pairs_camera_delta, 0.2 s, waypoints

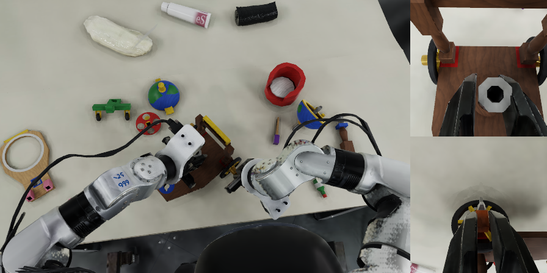R 73 82 642, -23 11 97, -75 61 -25, 11. L -9 35 632, 57 -23 79, 66 69 -28, 20. Camera 686, 0 -37 -93

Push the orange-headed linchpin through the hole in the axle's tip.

R: position x=+1 y=+0 z=+1 rotation rx=+0.0 ry=+0.4 rz=-0.5 grip=+22 | L: position x=+0 y=+0 z=-1 rotation rx=+0.2 ry=-0.3 rz=-0.4 grip=-20
